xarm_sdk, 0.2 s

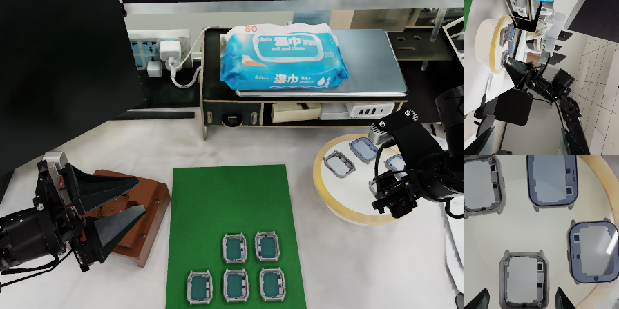R 378 -244 80, 37 17 -91, 41 -91 -1, 46. L 321 128 182, 40 -91 -10, 22 -1 97, 48. Camera 72 19 604, 59 -3 -80, -5 -100 0
right.set_servo_cartesian([377.5, -243.8, 80.3, -179.5, -24.0, 23.9])
right.set_gripper_position(441)
left.set_servo_cartesian([321.3, 127.7, 182.4, 95.6, 11.6, 24.6])
left.set_gripper_position(461)

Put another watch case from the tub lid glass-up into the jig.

right.set_servo_cartesian([376.2, -244.8, 73.6, -179.4, -23.6, 23.7])
right.set_gripper_position(437)
left.set_servo_cartesian([321.4, 127.8, 182.4, 95.7, 11.7, 24.7])
